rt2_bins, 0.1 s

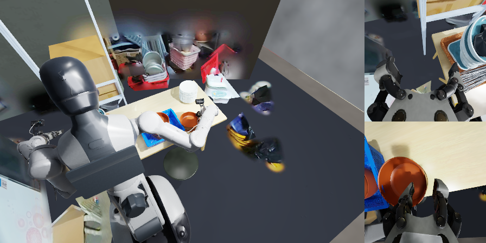R 171 -700 126, 59 -3 -81, -23 -96 -13, 47. L 453 342 238, 79 -22 -58, -26 -96 1, 121. Camera -562 -146 1254, 53 -28 -80, -47 -88 0

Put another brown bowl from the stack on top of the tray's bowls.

0 128 128 121 128 129 127 165 128 128 128 128 128 128 0
